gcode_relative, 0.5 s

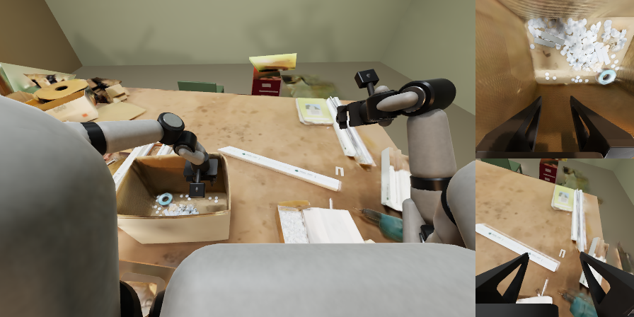R 553 -309 345, 75 -13 -65, 2 -98 21, 89. L 437 173 150, 3 1 -100, -3 100 1, 49. Base. Camera 62 58 659, 70 0 -72, 0 -100 0

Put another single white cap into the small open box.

T2 G91 G1 X2.7 Y-6.2 Z-69.9 A-0.1 B0.2 C-0.1 S50.3
